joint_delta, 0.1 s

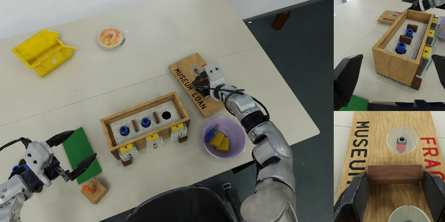R joints -47 -47 29 35 53 26 8, 435 -250 33, 81 14 -58, 17 -99 0, 56. L joints -11 69 6 -11 -55 21 -55, 292 155 172, 44 -86 -27, -89 -46 0, 82. Camera 82 8 688, 40 -14 -91, -34 -94 0

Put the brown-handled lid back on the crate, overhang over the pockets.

R499495498490502504499459 L500500500500500500500501
